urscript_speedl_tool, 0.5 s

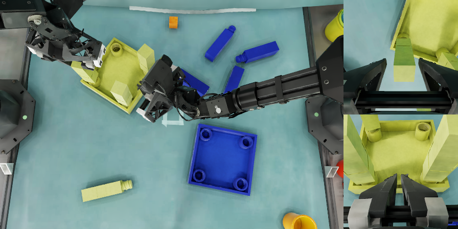R -73 627 217, -70 55 46, 55 0 84, 4. L -215 544 243, 0 100 0, 98 0 -21, 51. Camera 668, 1 98 21, 100 -1 0

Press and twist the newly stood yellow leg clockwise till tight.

speedl(in_tool([0.001, -0.001, 0.000, 0.00, 0.00, 0.00]), a=5) # right
rq_move(238) # right
speedl(in_tool([-0.008, 0.003, 0.002, 0.01, -0.01, 0.00]), a=5) # left
rq_move(149) # left
